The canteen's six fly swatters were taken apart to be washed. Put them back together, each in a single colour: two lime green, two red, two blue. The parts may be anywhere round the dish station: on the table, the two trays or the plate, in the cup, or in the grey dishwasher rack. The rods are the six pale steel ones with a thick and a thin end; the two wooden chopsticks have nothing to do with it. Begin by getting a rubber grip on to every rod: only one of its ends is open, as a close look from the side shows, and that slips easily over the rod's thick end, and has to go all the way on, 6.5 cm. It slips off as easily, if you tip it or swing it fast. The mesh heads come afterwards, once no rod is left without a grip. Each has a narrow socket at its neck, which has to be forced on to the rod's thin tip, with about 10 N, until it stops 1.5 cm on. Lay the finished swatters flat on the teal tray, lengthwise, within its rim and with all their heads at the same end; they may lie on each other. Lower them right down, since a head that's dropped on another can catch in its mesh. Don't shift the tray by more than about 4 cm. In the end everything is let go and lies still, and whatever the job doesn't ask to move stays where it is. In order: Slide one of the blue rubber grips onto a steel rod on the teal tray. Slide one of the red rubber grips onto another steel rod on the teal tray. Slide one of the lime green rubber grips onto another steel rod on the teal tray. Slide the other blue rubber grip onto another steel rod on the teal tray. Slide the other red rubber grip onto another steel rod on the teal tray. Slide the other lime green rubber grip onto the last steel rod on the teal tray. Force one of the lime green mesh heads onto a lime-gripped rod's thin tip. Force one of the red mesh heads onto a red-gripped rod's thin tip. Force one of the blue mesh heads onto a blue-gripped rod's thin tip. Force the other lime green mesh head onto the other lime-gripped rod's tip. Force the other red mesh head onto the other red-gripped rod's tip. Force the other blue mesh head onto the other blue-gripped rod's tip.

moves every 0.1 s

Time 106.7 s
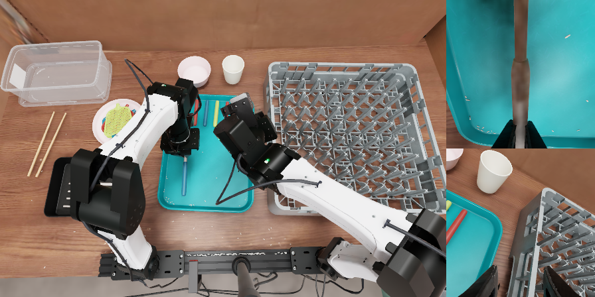C571 R523650329515553583588454514031 L473681308501598480600499498008

R499521523490515524500 L490525492500512502493
R500522522489515523500 L494526492499507501493
R500523522489515523500 L496527493499504501493
R499523522489515523500 L497530492498502501493
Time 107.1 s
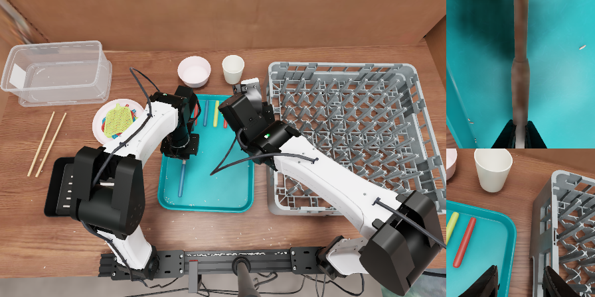C571 R523654336512565575597477505031 L471688308499599484600500492008

R499524522488515523500 L497528489496500501493
R499524522488515522500 L496525486495499501493
R499520514491511516500 L497521488495499501493
R499517507494507509500 L497518490496499501493
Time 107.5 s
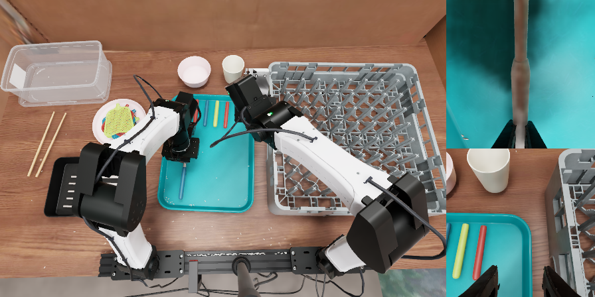C571 R523657341505573568600498494031 L471693307499599483600500492008

R500514502496505503500 L498517491496500501493
R502512502497504500500 L498516490496500501493
R503513503498504499500 L498514491496500501493
R504513503498503498500 L498511490496500501493
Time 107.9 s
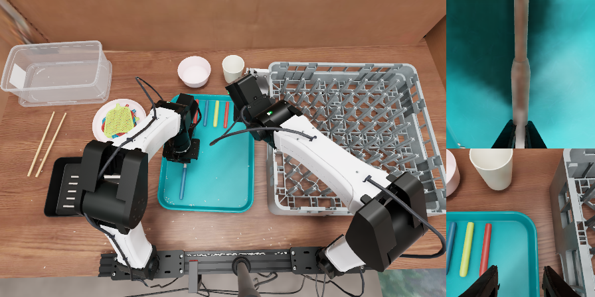C571 R522659341504575566600501493031 L471695307499599483600500492008

R504510502498503498500 L498510491497500501493
R504505502499502498500 L498510491497500501493
R503500502 L498509491497500501516
R503499502 L498508491497500500516
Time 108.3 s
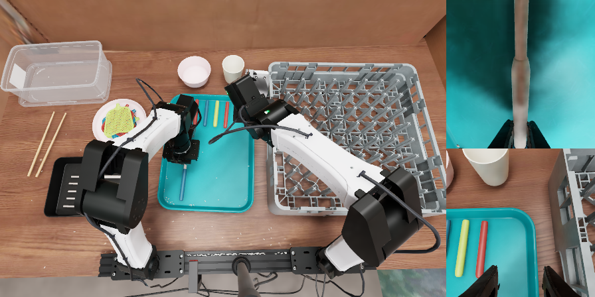C571 R523661342505576565600500491031 L471696306498598482600500492017

R502499501 L499506493497500500512
L499504496
L500503498
L500501498
